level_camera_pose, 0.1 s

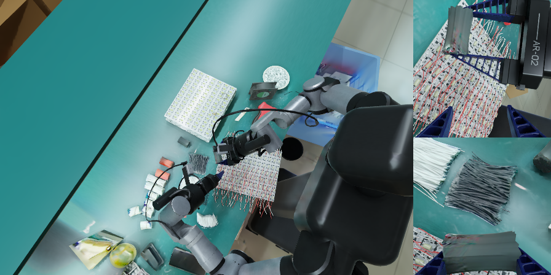R 57 1061 213, -63 76 -15, -19 4 98, 59. L 50 987 122, 54 62 57, 57 -76 29, 54. Camera 1143, 0 96 28, 100 0 0
R514765303437576485481504598059 L513747280554562557557424529054

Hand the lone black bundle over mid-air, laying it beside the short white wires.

R517761297430567476471503596018 L513747280554562557557423529054
